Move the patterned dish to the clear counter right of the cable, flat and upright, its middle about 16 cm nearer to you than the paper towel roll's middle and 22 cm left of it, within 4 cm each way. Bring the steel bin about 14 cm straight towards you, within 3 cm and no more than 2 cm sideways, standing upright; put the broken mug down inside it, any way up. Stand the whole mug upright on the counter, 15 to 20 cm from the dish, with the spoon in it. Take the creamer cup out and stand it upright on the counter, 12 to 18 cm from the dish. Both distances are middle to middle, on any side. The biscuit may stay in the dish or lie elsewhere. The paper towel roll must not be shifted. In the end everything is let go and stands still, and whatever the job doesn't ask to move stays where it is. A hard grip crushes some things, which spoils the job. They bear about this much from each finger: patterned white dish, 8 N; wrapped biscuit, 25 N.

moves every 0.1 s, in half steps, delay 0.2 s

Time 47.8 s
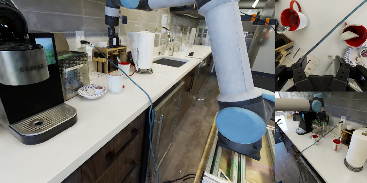C524 R460532482490598518513519403062

hold
R493520483498502499500
R474570435490510499500
R454636366480520496500
R444698298473530492500
R453672320475526492500
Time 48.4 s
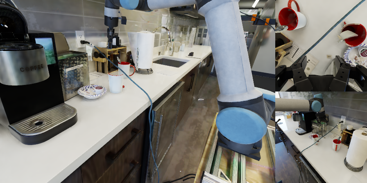C524 R458536478491598516511517402062

R463692289474530490500
R480640343482522492500
R489644333480524490500
R497622356484520491500
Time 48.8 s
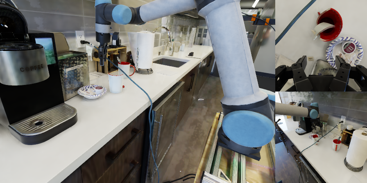C524 R452558454496600507500507400062

R500592393488516492500
R501560429494510494500
R502534461495506496500
R502518480
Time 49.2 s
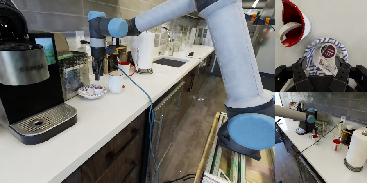C524 R451571439499600501492501400062

R503512490
R502508494
R501506496
hold
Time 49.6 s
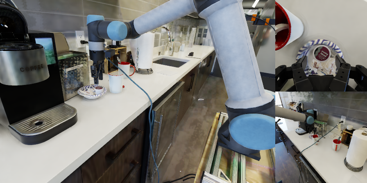C524 R451573437500600500491500400062

hold
hold
hold
hold
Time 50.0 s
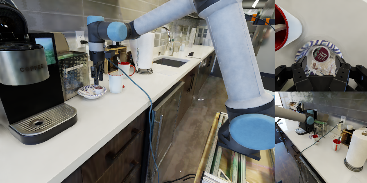C524 R451574436500600500491500400062

R499522502
R499566502
R502588501
R502578501
R502554501
R502532501
R502516501
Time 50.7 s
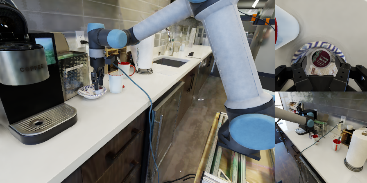C524 R451583436500600500491500400062

R502508501
hold
hold
hold
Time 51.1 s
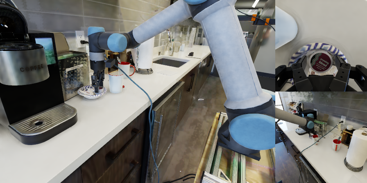C524 R452585436500600500491500400062

hold
hold
R500496500500500500460
R500496500500500500460
R500494500500500500460
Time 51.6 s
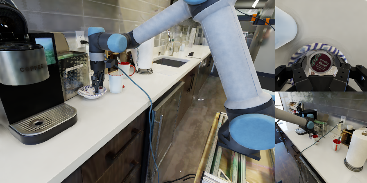C524 R452585436500600500491500400062

R500492500
R500458500502500501460
R500424500502500501460
R531394493502500501460
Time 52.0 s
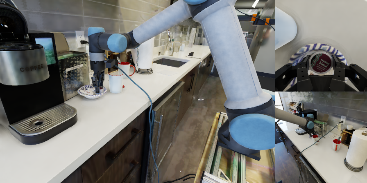C524 R452585436501600499491499400045

R561376486502500501460
R597370478
R624370472
R604400476
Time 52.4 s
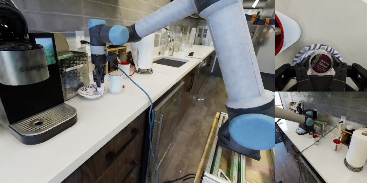C524 R456573435501600500491500400044

R613404472
R620404470
R625404470
R625404470
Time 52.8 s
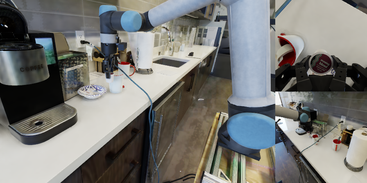C524 R470561432501600500491500400044

R595428477
R564450484
R537470490
R518484495
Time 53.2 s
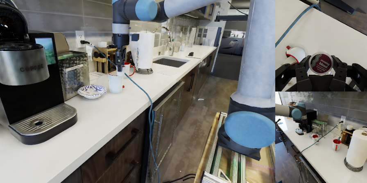C524 R483551429501600500491500400044

R509490497
R504494499
R503496499
hold
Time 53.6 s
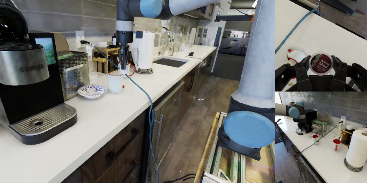C524 R485549428501600500491500400044

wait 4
R503504518
R511518566
R529538637
R556562717
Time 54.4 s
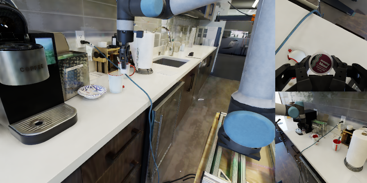C524 R486549429501600500491500400044

R551554692
R586572747
R571556688
R614576739
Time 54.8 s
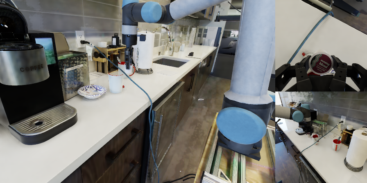C524 R492555451501600500491500400044

R593560684
R641582733
R614564678
R664584714
